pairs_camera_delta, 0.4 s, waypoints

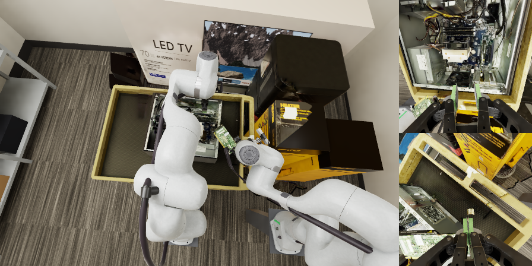R 227 69 988, 16 -3 99, 58 81 -7, 3. L 27 -137 1005, -2 46 89, 7 -89 46, 34. Camera 1218, 0 -30 -95

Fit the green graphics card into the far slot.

R: position x=-16 y=-46 z=-4 rotation rx=+10.0 ry=+3.1 rz=-22.6 grip=-2 | L: position x=+25 y=+6 z=-34 rotation rx=-12.3 ry=-1.0 rz=-4.0 grip=+1
